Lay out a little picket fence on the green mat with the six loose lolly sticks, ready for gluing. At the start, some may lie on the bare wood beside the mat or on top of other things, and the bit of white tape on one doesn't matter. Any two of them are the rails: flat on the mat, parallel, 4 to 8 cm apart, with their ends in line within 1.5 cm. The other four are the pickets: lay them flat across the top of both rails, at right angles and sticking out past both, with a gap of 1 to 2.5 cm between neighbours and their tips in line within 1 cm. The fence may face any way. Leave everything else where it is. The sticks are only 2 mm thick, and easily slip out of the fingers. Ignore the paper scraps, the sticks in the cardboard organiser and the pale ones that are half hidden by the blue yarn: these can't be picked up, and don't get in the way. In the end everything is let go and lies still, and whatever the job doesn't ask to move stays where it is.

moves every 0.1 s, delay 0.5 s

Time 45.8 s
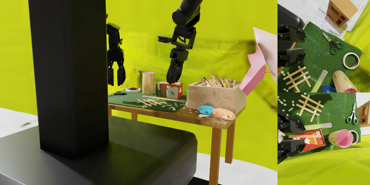C512 R541558578480597516563500578019e555436506 L472559563501599513600500497019e403445557

hold
hold
hold
R500500500500500500481
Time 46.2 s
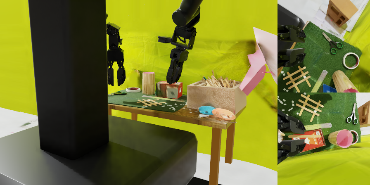C512 R541558578480596516562500578019e555436507 L472559563501599513600500497019e403445557

R500500500500500500481
R500500499500500500487
R499501498500500501492
R499501499500500501492
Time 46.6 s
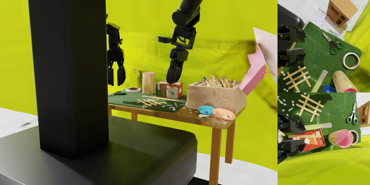C512 R541558578480597516562500578019e555436507 L472559563501599513600500497019e403445557

R500501499500500500492
hold
hold
hold
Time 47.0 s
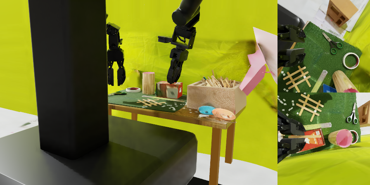C512 R541558578480597517562500578009e555436507 L472559563501599513600500497019e403445557

hold
R500495499
R500490499
R496483494499504501492
